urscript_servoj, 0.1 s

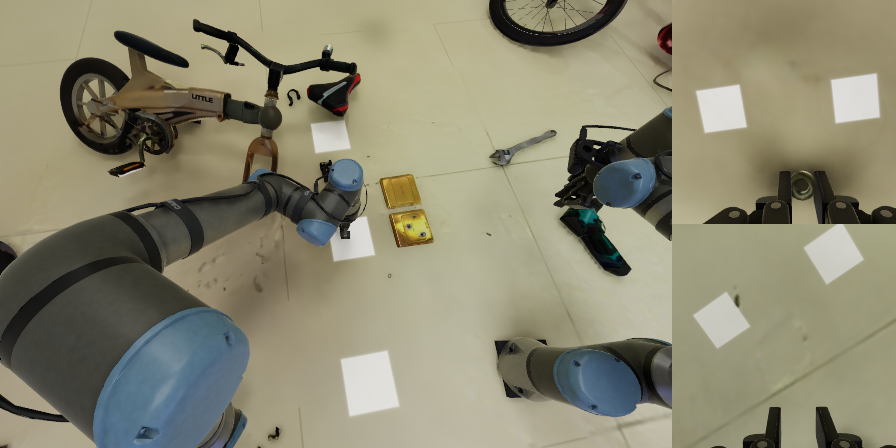R joints -85 -83 -118 -70 89 -60, 421 -548 180, -1 0 -100, 91 -42 -1, 26. L joints -121 -116 -107 -47 88 -122, 413 33 13, -1 0 -100, 100 1 -1, 18. Camera 108 74 817, 37 -2 -93, -2 -100 1
servoj([-1.4848, -1.4563, -2.0615, -1.2234, 1.5574, -1.0506]) # right
rq_move(180) # right
servoj([-2.1174, -2.0292, -1.8758, -0.8130, 1.5405, -2.1373]) # left
rq_move(203) # left

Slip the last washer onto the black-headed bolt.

rq_move(179) # right
servoj([-2.1211, -2.0113, -1.8628, -0.8454, 1.5436, -2.1321]) # left
rq_move(227) # left
